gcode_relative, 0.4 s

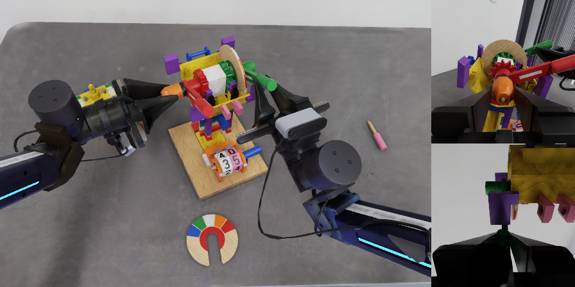R 376 -90 281, 88 41 24, -43 90 1, 18. L 382 75 240, 44 -90 -1, -88 -43 19, 27. Camera 8 -2 700, 51 -2 -86, 0 -100 2

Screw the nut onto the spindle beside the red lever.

T1 G91 G1 X-0.4 Y0.7 Z-0.1 A0.0 B0.0 C0.0 S0.0
T2 G91 G1 X-1.0 Y-1.2 Z-0.8 A0.0 B0.2 C-0.1 S38.3
